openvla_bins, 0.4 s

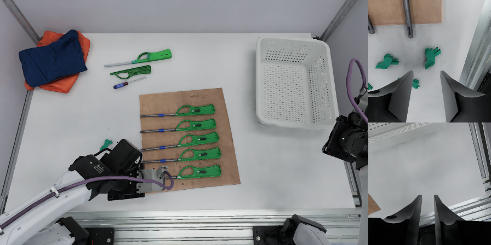R 399 70 721, 18 -7 98, 92 36 -15, 20. L -187 193 804, 22 34 91, 4 93 -36, 37. Camera 870, 1 -39 -92

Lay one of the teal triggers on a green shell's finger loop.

128 128 128 128 128 128 52 129 127 129 128 128 126 105
